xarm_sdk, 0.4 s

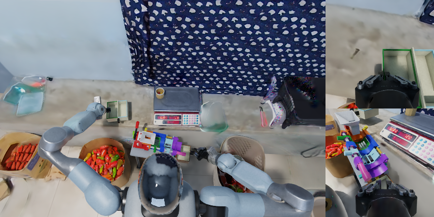R 368 -188 59, 46 56 -69, 78 -63 1, 15. L 642 431 81, 50 5 -86, 15 -99 3, 3. Camera -88 -12 1334, 52 2 -85, 4 -100 0
right.set_servo_cartesian([368.0, -187.7, 58.6, 178.8, -46.1, 52.1])
right.set_gripper_position(121)
left.set_servo_cartesian([641.8, 431.5, 80.7, 178.2, -30.3, 9.8])
left.set_gripper_position(28)

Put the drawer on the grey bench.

right.set_servo_cartesian([368.1, -187.7, 58.6, 178.8, -46.1, 52.0])
right.set_gripper_position(131)
left.set_servo_cartesian([589.1, 415.3, 100.3, 172.5, -30.6, 11.6])
left.set_gripper_position(0)
